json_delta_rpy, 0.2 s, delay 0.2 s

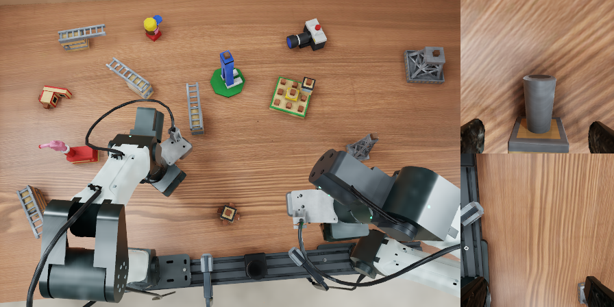R 96 -125 210, 16 20 -97, 99 0 16, 68. L 230 207 21, 6 -5 -100, -69 -73 -1, 63. Camera -4 50 883, 31 -1 -95, -7 -100 -1

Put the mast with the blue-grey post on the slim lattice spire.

{"left": {"grip": 0.66}}
